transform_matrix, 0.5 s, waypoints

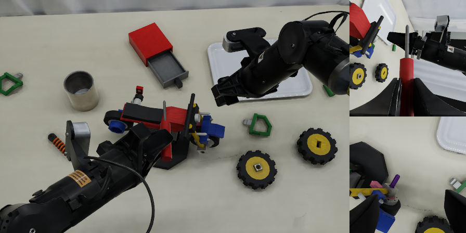R 346 -138 167, 17 27 -95, 36 -91 -19, 66. L 200 16 270, 62 -71 -33, 17 -29 94, 14. Camera -6 20 737, 47 -5 -88, -4 -100 4
right matrix: 0.918 0.359 0.170 0.346 0.308 -0.914 0.265 -0.138 0.251 -0.191 -0.949 0.167; gripper: 0.066
left matrix: 0.767 0.171 0.618 0.200 0.639 -0.290 -0.713 0.016 0.057 0.942 -0.332 0.270; gripper: 0.014

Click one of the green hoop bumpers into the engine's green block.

right matrix: 0.521 0.835 0.178 0.352 0.769 -0.550 0.326 -0.226 0.370 -0.034 -0.928 0.108; gripper: 0.074
left matrix: 0.434 0.555 0.710 0.284 0.790 0.144 -0.596 0.082 -0.433 0.819 -0.376 0.291; gripper: 0.000
